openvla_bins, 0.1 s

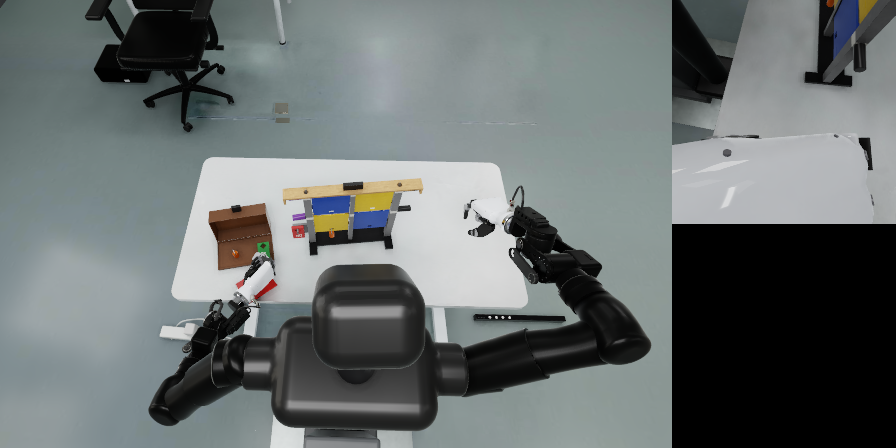R 373 2 1030, -49 42 76, -15 -90 40, 37, tips -54 109 197, -55 181 186, -64 128 153, -84 130 144, -104 131 134. L -254 118 1215, -21 -38 90, 95 -29 10, 30, tips 39 125 192, 44 183 195, 56 130 159, 76 134 150, 96 137 141. Camera 1190, -1 -47 -88

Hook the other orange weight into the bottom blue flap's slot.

128 128 128 128 128 128 109 128 128 128 128 128 128 128 128 128 128 128 128 128 128 128 111 127 134 127 124 125 101 128 128 128 128 128 128 128 128 128 128 128 128 128 128 128
